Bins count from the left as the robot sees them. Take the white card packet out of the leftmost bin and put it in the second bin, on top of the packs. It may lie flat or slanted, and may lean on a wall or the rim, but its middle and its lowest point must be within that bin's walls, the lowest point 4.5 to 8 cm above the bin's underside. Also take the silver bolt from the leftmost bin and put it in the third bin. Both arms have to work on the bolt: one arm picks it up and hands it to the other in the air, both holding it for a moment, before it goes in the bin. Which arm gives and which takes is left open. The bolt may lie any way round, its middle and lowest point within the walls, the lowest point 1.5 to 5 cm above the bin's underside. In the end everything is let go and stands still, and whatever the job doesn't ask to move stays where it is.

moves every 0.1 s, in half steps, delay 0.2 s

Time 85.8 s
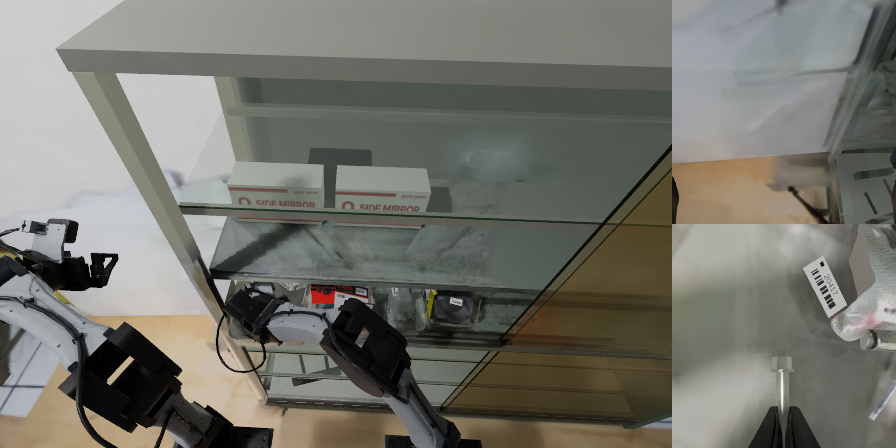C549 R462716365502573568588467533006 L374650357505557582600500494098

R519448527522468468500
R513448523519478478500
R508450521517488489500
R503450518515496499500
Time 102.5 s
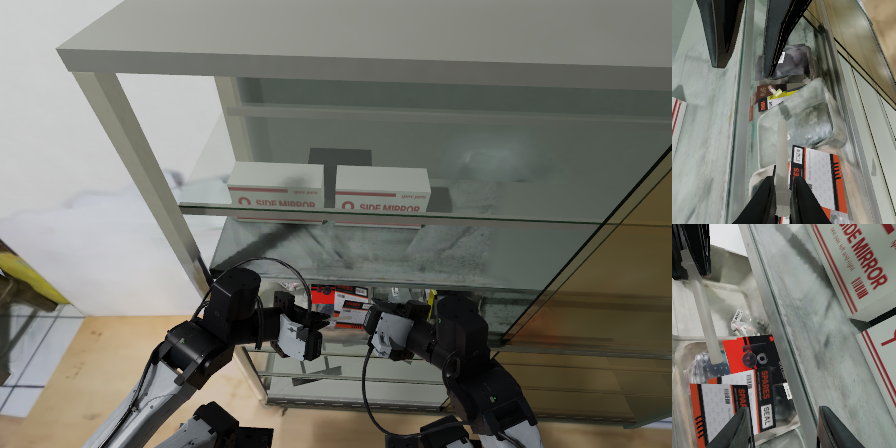C549 R517651329437538568534435568032 L497656323585544529490567426009

R563500519475540512500 L502502495
R567502517475540512500 L502502495
R565500514475540514500 L502500495
R566500511476540516500 L502500495
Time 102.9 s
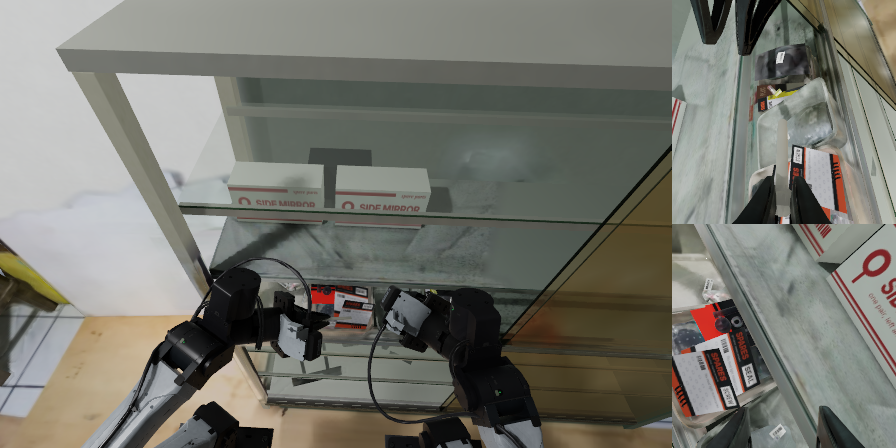C549 R527650334451543576552444565032 L497656323585544529490567426009

R563500503478540515500 L513502512493494509500
R565500501479540517500 L527506530484486519500
R563500497479540517500 L535508542478476528500
R565500496479542519500 L534508549478468532500
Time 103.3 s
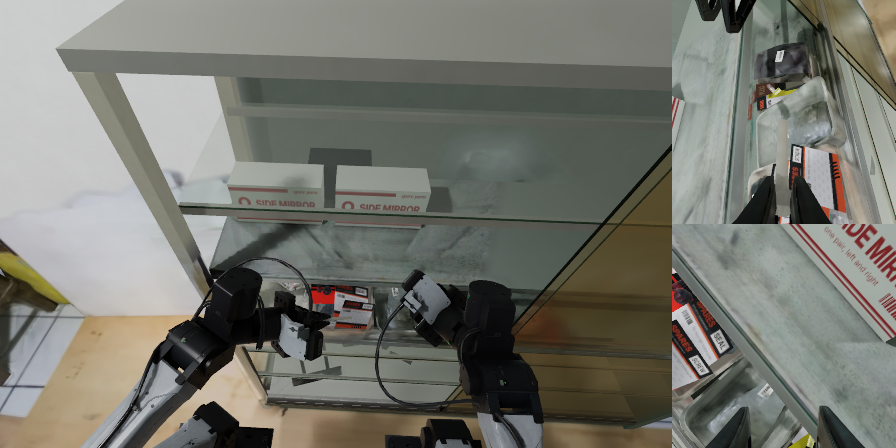C549 R538650338466548581568454556032 L498656323584546528489565425009

R562500493481542518500 L529514542481464533500
R562500489481542518500 L526514539485462534500
R563500485482542520500 L531518535487462533500
R564498482482542520500 L533522535488462535500
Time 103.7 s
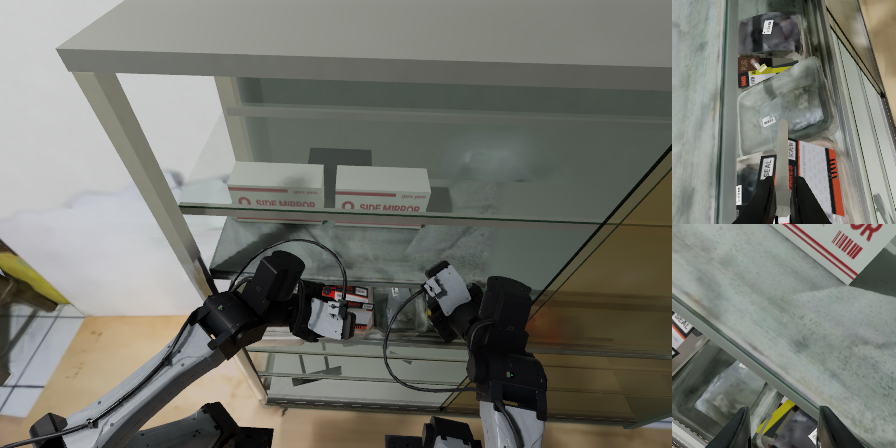C549 R550650339481553583583463543032 L507659330572562530488555417009

R560500479484542521500 L535526529492462535500
R555500477484540521500 L535526525495462536500
R554500473486542520500 L536528521499462537500
R556500472487542522500 L538532520503462535500
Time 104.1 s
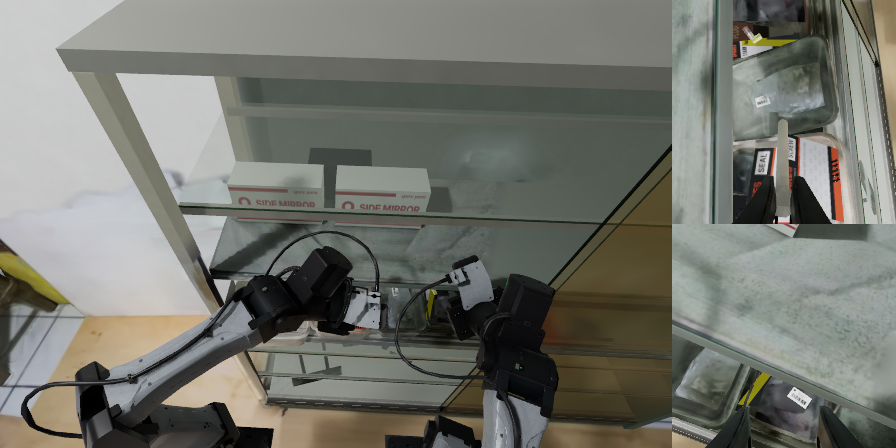C549 R561650338496558582593473524032 L516662333556575535491548413009

R554500468487542522500 L539538517507462536500
R554500467487542522500 L538542515509464535500
R547500465489540521500 L540546515513466534500
R541500463491540521500 L541548517517466532500
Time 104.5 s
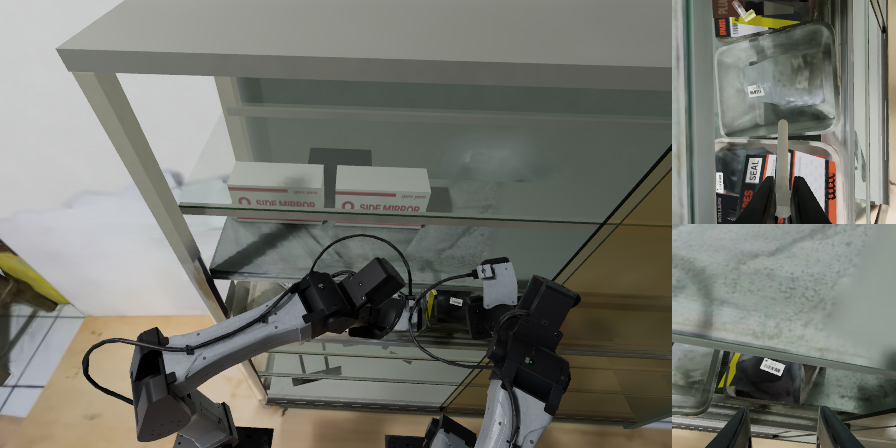C549 R572650335509562578598482503032 L526668334538582542495547412009

R526500468494530517500 L521536516516474524500
R521498471496526517500 L522536524517480515500
R522498472496526517500 L525536531516484509500
R525498471496528517500 L542542537517488504500
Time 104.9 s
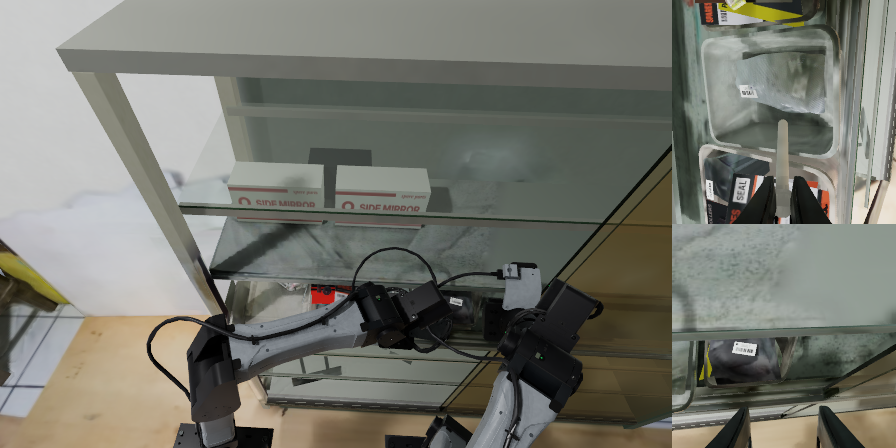C549 R580650331518566573598489485032 L535677335522584550497551414009

R523498470496528517500 L534558543516492507500
R520498469496528517500 L516564547512494508500
R520496469496528517500 L500568549511496511500
R511496474496520512500 L494558539509498512500
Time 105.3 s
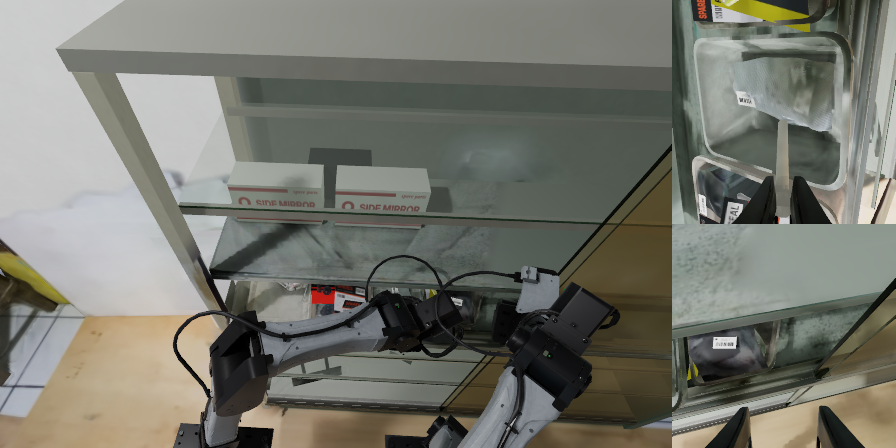C549 R585650328524568569596494473032 L539685338517582554499555417009

R516498470496524512500 L495562543508498514500
R518498469497526514500 L499560541507500512500
R518494469498524511500 L499554537506500510500
R507496480499514509500 L497552536504500511500
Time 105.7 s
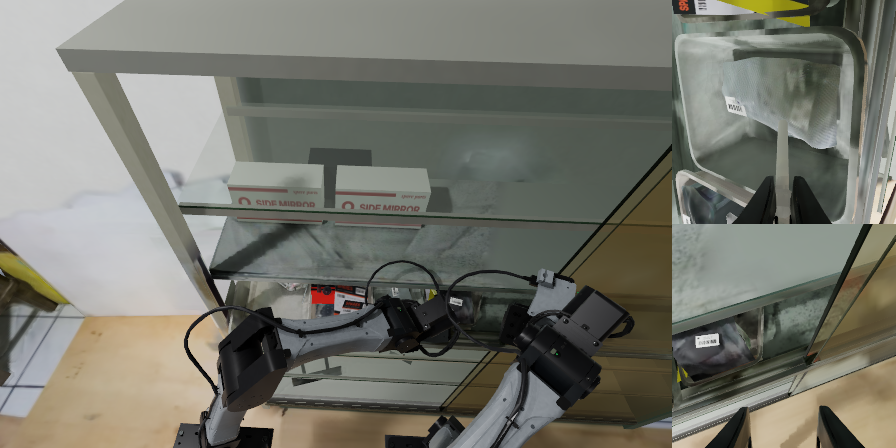C549 R590650324529571564591499459032 L540695343514581557499557418009

R494498490500504504500 L496544534502500510500
R487500494 L499538530501502508500
R486500497 L496530523501502508500
R488500496 L498524522500502506500
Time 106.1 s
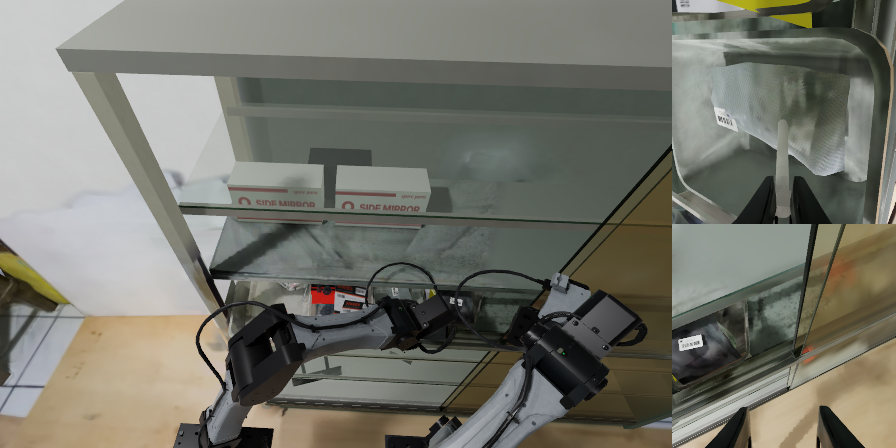C549 R593649322532572562588501453032 L541701348513581557499558418009

R490502495 L499520520498502507500
R490502495 L498522522498500507500
R490502495 L496518519498500507500
R490502495 L497508510500502506500
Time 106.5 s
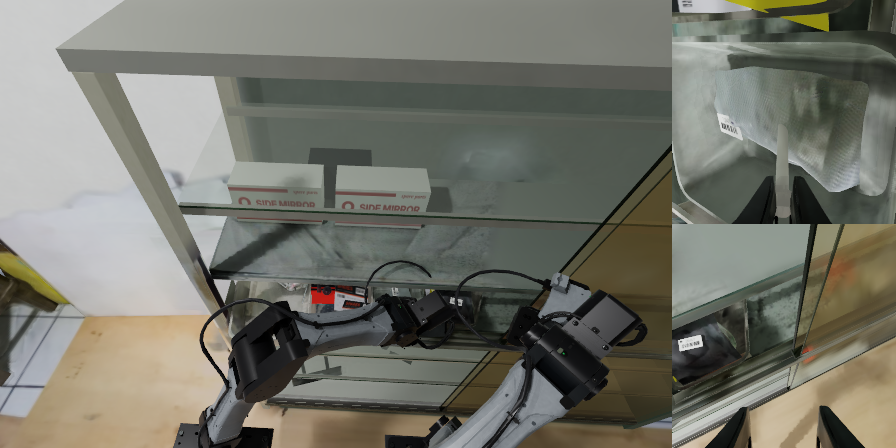C549 R593649322532572562588501452032 L541703350513581558499558419009

R490502495 L496498500500502506500
R490502495 L494498496499502509500
R490502497 L495496498499502509500
R493500498 L493496498499502509500
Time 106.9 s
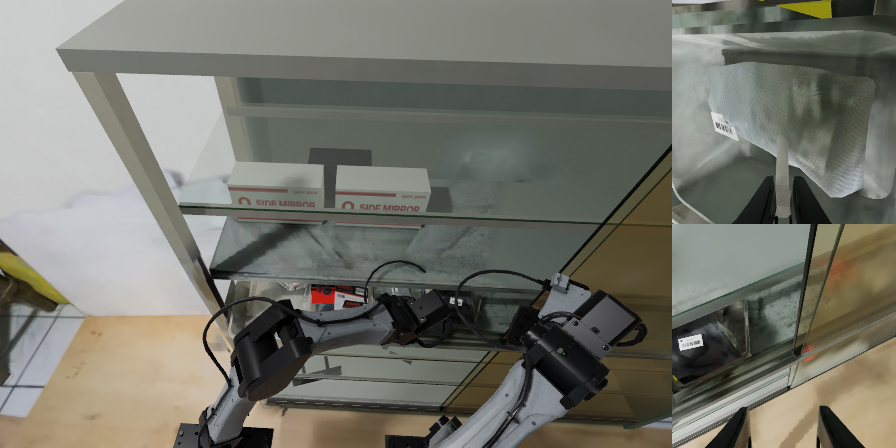C549 R593650321532572561588501452032 L541704351512581557499558419009

R496498500 L494498500500502506500
R496498501 L494498500500502506500
R498496501 L494498500500502506500
R498496501 L494500500500502506500
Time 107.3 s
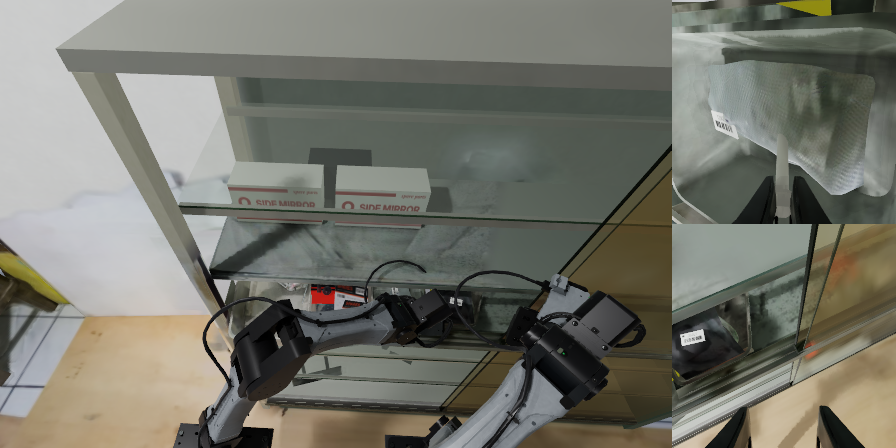C549 R592650321531573561588502452032 L541704351511581557498558418009

R498496501 L494498500500502506500
R496496501 L494500500500502506500
R496496501 L494500500500502506500
R498496501 L494498500500502506500
L494498500500502506500
R498496501 L494498500500502506500
R498496501 L496498500500502506500
R498496501 L493508503501502508500
R498496501 L494516507502502510500
R499496503 L493520509500502511500
R499496503 L493526509500502511500
R499496503 L495516504500500506500
R498496501 L496508500
R498496501 L494508500500500504515
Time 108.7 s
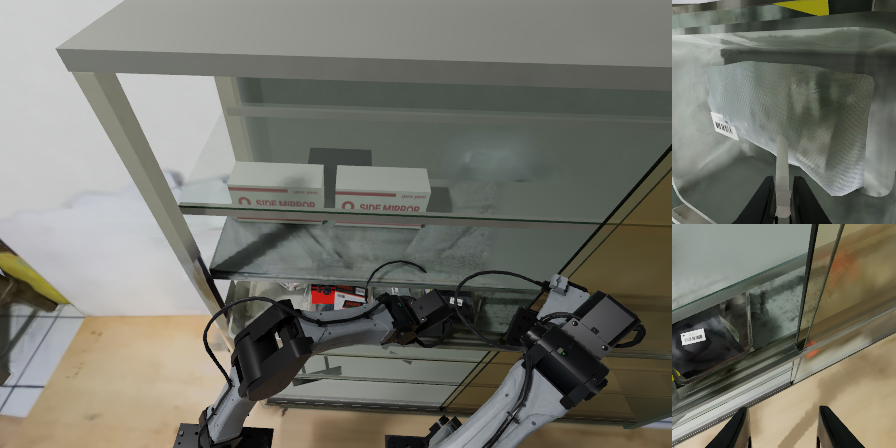C549 R592650321531573561588503452032 L541704351511581557497558419009

R498496501 L494508500500500504515
R499496503 L494508500500500504510
R499496503 L494508500
R499496503 L494508500
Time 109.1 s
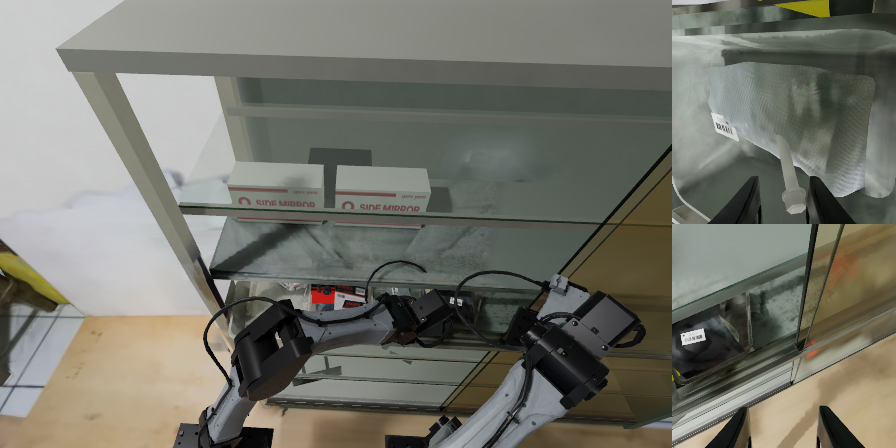C549 R592650321531573561588503452032 L541704351511581558497558419023

R498496501 L494508500
R498496501 L494508500
R498496501 L494508500
R499496503 L493488494
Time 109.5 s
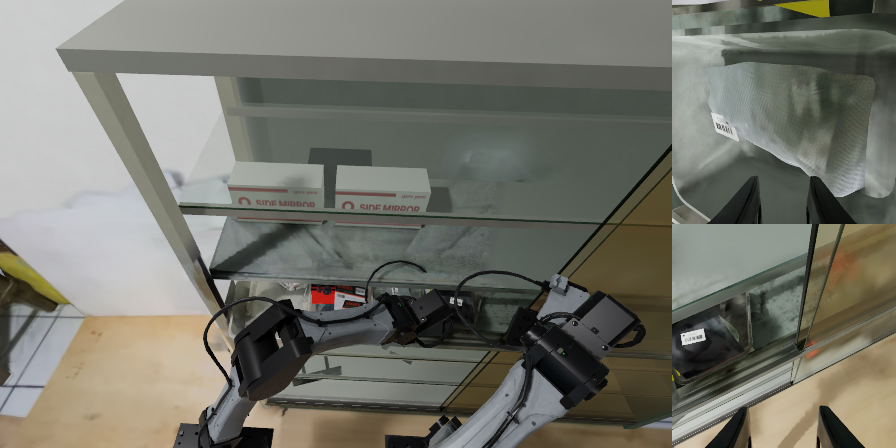C549 R592650321531573561588503452032 L541704351511581558497558419023

R499496503 L491468488502498506500
L490452478
L492434473504498500500
L492420458505498496500
L489406449504498494500
L485396444505496492500
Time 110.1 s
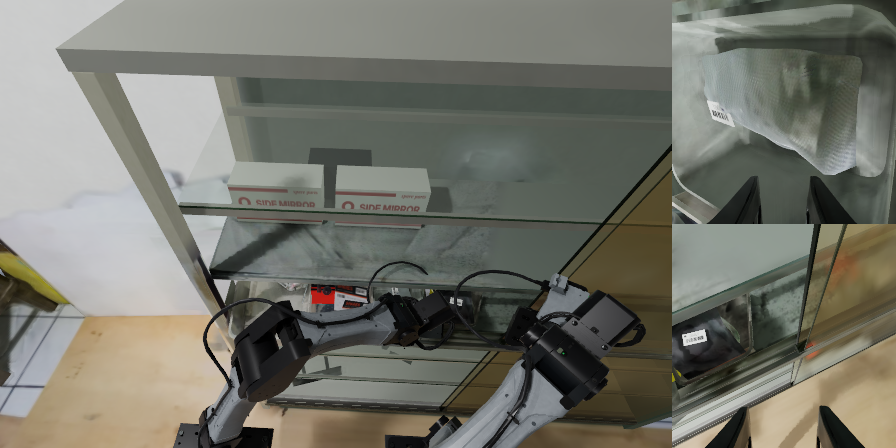C549 R592650321531573561588503452032 L539703349507582557494557418023

L482396443503496492500
L479410450504494494500
L479424457503494497500
L482452475502494499500
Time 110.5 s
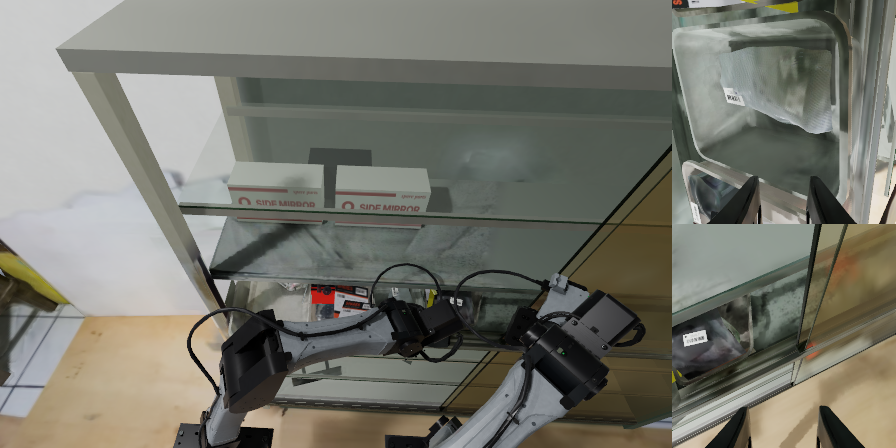C549 R592650321531573561588503452032 L539691340510581557494558419023

L485472489502494499500
L489484498501494497500
L492488501500494496500
L494492500
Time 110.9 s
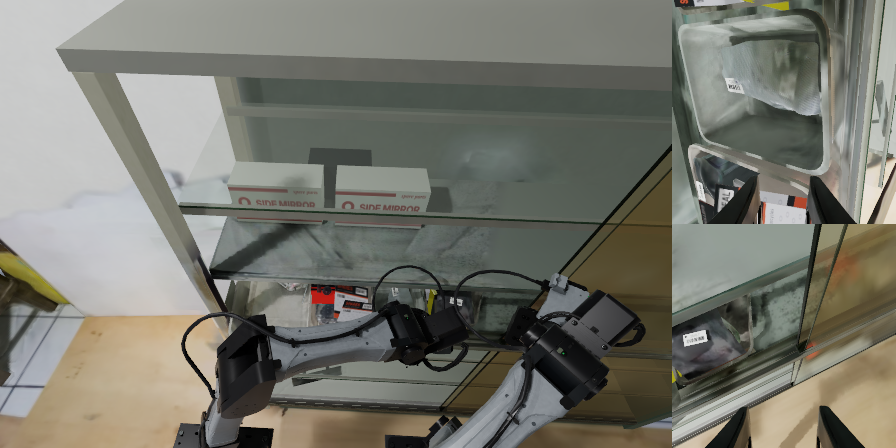C549 R592650321531573561588503452032 L537688335509582557494558419023

L494490500
L495490498
L496488500
L497488499
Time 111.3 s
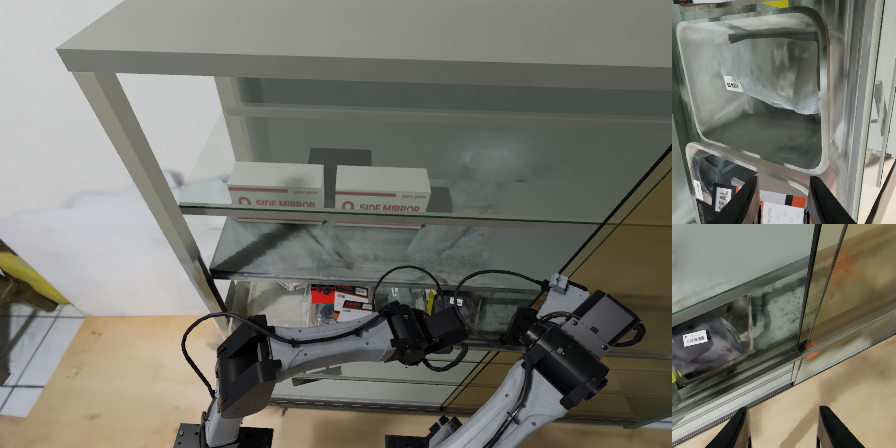C549 R592650321531573561588503452032 L537688335509582557495558418023

L496488500
L496488500
L496488500
L497488499
L497488499
L496488500
L496488500
L496488500
L497488499
L496488500
L496488500
L496490500
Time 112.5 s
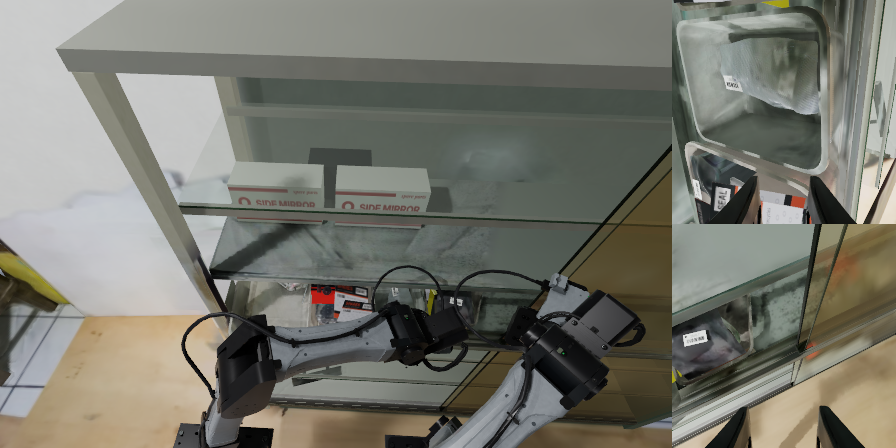C549 R592650321531573561588503452032 L537688335509582557496557418023

L496488500
L497488499
L498486501
L498486501
L498486501
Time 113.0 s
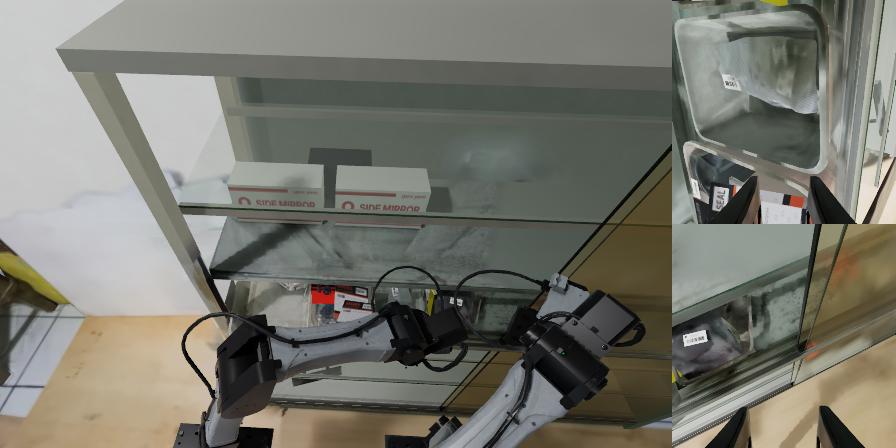C549 R592650321531573561588503452032 L537688335508582557496557418023

L498486501
L498486501
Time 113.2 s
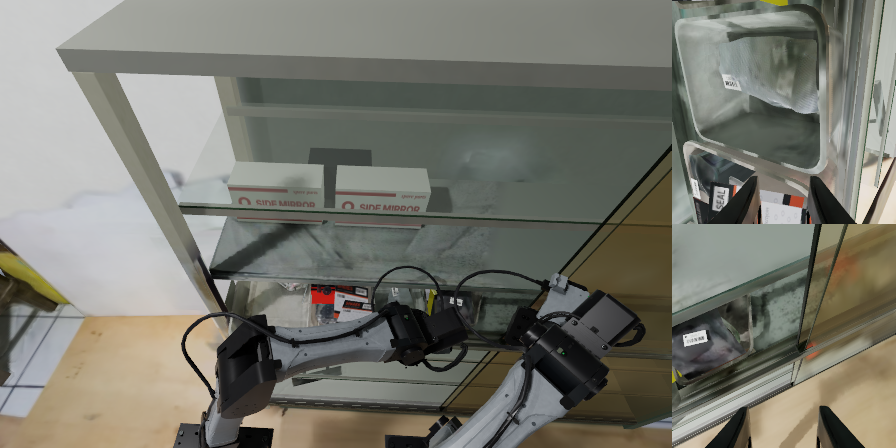C549 R592650321531573561588503452032 L537688335508582557496557418023

done
